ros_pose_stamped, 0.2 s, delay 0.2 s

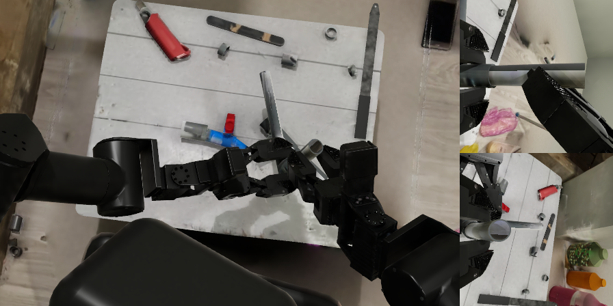R 354 -103 251, 55 42 -72, 44 -88 -17, 25. L 345 -84 166, 42 -80 -42, -88 -48 3, 30. Camera 148 -17 1330, 16 4 -99, 27 -96 0
right_pose: {position: {x: 0.3538, y: -0.1031, z: 0.2511}, orientation: {x: -0.910, y: -0.184, z: -0.334, w: 0.162}}
right_gripper: {position: 0.0245}
left_pose: {position: {x: 0.3454, y: -0.0844, z: 0.1664}, orientation: {x: 0.730, y: -0.421, z: 0.456, w: 0.286}}
left_gripper: {position: 0.0304}

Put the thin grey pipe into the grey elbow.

right_pose: {position: {x: 0.3549, y: -0.1086, z: 0.2443}, orientation: {x: -0.910, y: -0.152, z: -0.312, w: 0.227}}
right_gripper: {position: 0.0000}
left_pose: {position: {x: 0.3446, y: -0.0874, z: 0.1693}, orientation: {x: 0.728, y: -0.421, z: 0.457, w: 0.290}}
left_gripper: {position: 0.0003}
